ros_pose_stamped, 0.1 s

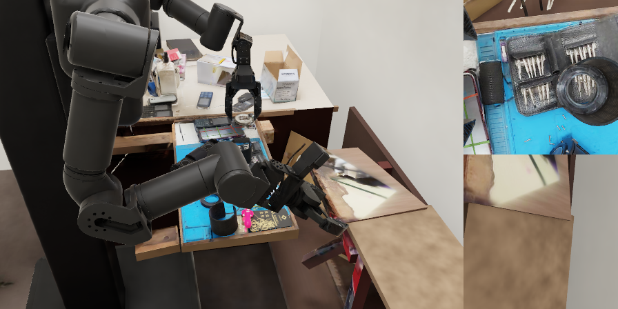R 470 -235 95, 79 11 -60, 14 -99 1, 108. L 320 254 83, -2 -17 -99, -99 15 0, 72. Camera 102 -937 836, 12 79 -60, 99 -15 0
right_pose: {position: {x: 0.4695, y: -0.2352, z: 0.0954}, orientation: {x: -0.893, y: -0.067, z: -0.444, w: 0.028}}
right_gripper: {position: 0.1080}
left_pose: {position: {x: 0.3196, y: 0.2544, z: 0.0829}, orientation: {x: 0.650, y: -0.755, z: 0.057, w: 0.065}}
left_gripper: {position: 0.0716}

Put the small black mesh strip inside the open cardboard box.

left_pose: {position: {x: 0.3192, y: 0.2530, z: 0.0756}, orientation: {x: 0.662, y: -0.747, z: 0.039, w: 0.046}}
left_gripper: {position: 0.0659}
